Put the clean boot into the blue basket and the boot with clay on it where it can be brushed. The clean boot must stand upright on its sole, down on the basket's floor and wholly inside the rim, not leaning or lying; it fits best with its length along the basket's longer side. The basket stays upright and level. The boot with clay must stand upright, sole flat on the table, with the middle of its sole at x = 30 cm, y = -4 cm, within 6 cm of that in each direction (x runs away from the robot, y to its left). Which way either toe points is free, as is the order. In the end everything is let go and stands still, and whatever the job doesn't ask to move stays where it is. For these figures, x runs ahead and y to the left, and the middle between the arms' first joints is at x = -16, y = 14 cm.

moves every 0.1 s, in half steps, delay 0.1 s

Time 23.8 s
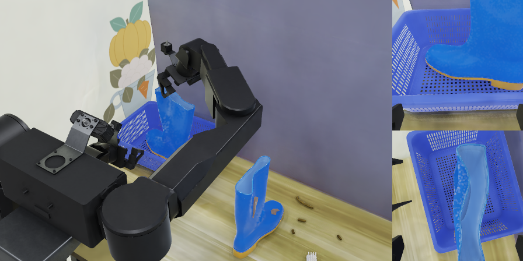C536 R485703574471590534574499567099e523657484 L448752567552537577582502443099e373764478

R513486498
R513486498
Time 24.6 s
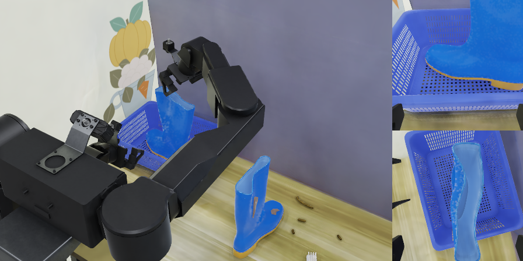C536 R487701574471589535574498567099e524657483 L448752567552537577582502443099e373764478

hold
hold
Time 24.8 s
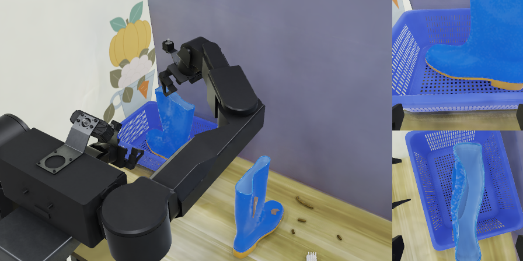C536 R487701574472589535574498567099e524657483 L448752567552537577582502443099e373764478

hold
hold
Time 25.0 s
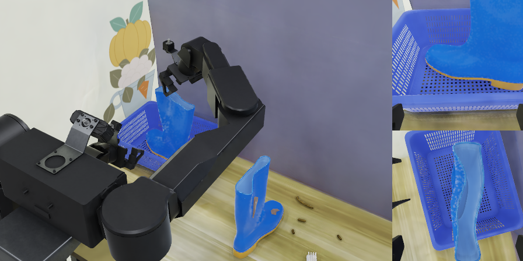C536 R487701573472589535574498567099e524657483 L448752567552537577582502443099e373764478

hold
hold
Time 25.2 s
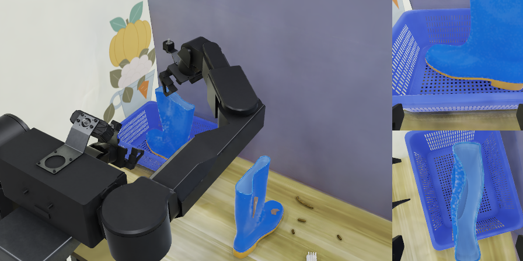C536 R487701574472589535574498567099e524656483 L448752567552537577582502443099e373764478

hold
hold
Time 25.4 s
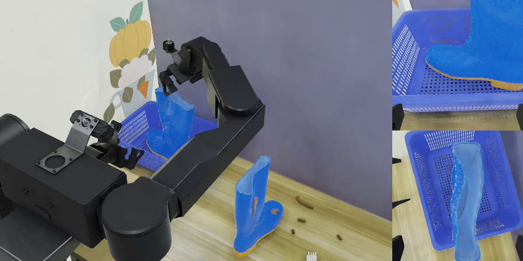C536 R487701574472589535574498567099e524656483 L448752567552537577582502443099e373764478

hold
hold
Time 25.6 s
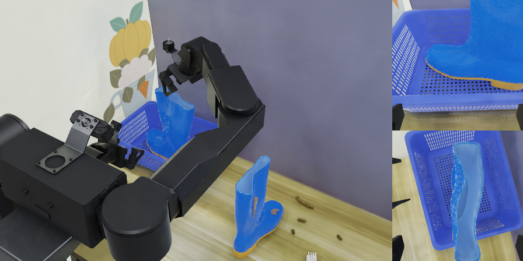C536 R487701574472589535574498567099e524656483 L448752567552537577582502443099e373764478

hold
hold
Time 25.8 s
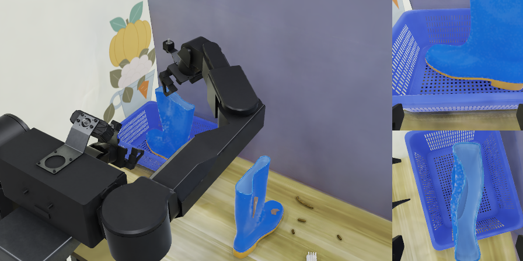C536 R487701574472589535574498567099e524656483 L448752567552537577582502443099e373764478

done
